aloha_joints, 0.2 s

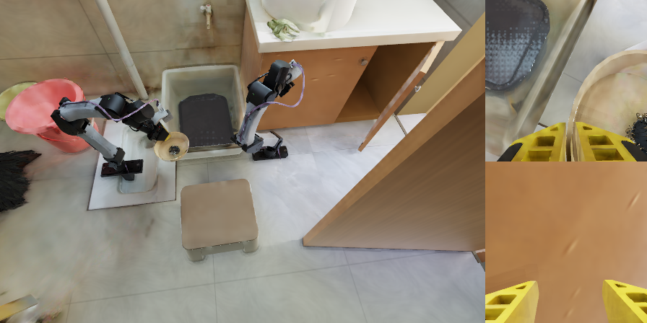R joints -51 44 112 -91 -18 26, 88 -426 474, 80 -49 -35, -60 -61 -51, 46. L joints -104 76 91 -69 -12 -41, -43 86 316, 6 -61 -79, -86 -43 26, 7. Camera -695 -140 1164, 50 -8 -86, -12 -99 2
[-1.816, 1.331, 1.588, -1.206, -0.203, -0.717, 0.07, -0.894, 0.759, 1.960, -1.581, -0.318, 0.451, 0.48]

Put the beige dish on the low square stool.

[-1.868, 1.399, 1.641, -1.157, -0.210, -0.682, 0.00, -0.894, 0.759, 1.960, -1.581, -0.318, 0.451, 0.47]
